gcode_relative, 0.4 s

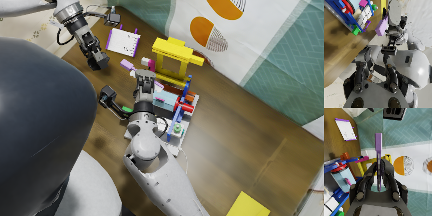R 425 67 261, 81 56 -17, 29 -14 95, 10. L 370 174 286, -30 -80 -51, -12 -50 86, 30. Camera 113 -203 1105, 28 19 -94, 55 -83 0

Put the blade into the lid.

T1 G91 G1 X2.9 Y-0.9 Z-0.2 A1.2 B1.0 C-1.9 S0.0
T2 G91 G1 X22.9 Y7.0 Z6.1 A-6.7 B9.6 C10.4 S30.5
